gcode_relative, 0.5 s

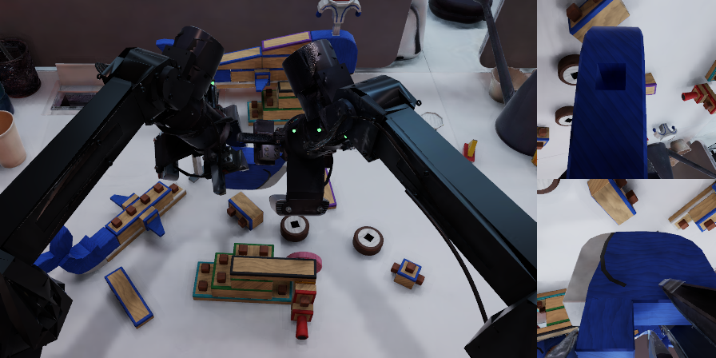R 482 -12 202, 48 36 -80, -22 93 29, 40. L 488 42 184, 30 -42 -86, 95 13 27, 31. Camera 6 2 707, 64 0 -77, 1 -100 1

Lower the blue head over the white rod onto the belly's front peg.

T1 G91 G1 X-25.7 Y-23.0 Z38.2 A1.8 B0.3 C-2.5 S39.9
T2 G91 G1 X0.4 Y0.0 Z-1.1 A0.0 B0.0 C0.0 S17.3
